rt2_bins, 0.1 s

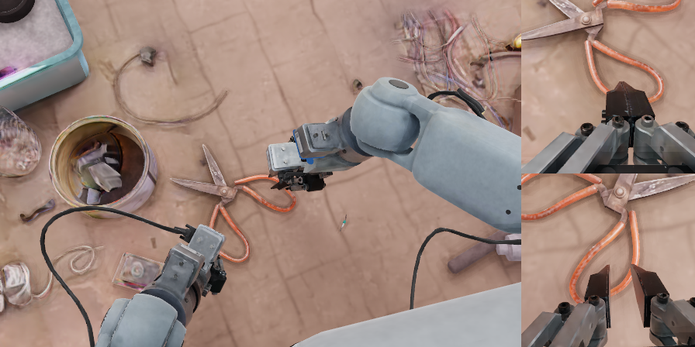R 345 -21 34, 1 50 -87, 100 -2 0, 19. L 263 92 58, 40 -35 -84, -66 -76 1, 0. Camera 116 57 1209, 21 -5 -98, -23 -97 0

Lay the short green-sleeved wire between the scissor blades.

0 122 120 130 129 127 147 205 130 130 143 127 123 134 255
